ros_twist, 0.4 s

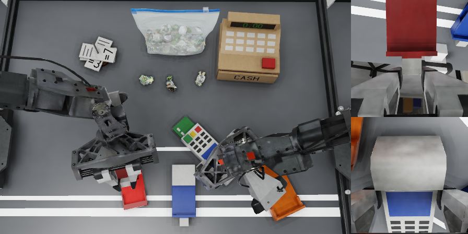R -23 -107 16, 13 15 -98, -70 72 2, 55. L -91 88 128, -53 -10 -84, 22 -98 -2, 20. Camera -158 -16 826, 28 1 -96, 0 -100 -1

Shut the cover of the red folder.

right_twist: {linear: {x: 0.000, y: 0.000, z: 0.000}, angular: {x: 0.00, y: 0.00, z: 0.00}}
right_gripper: {position: 0.014}
left_twist: {linear: {x: -0.065, y: -0.013, z: -0.067}, angular: {x: 0.16, y: -0.67, z: 0.00}}
left_gripper: {position: 0.000}
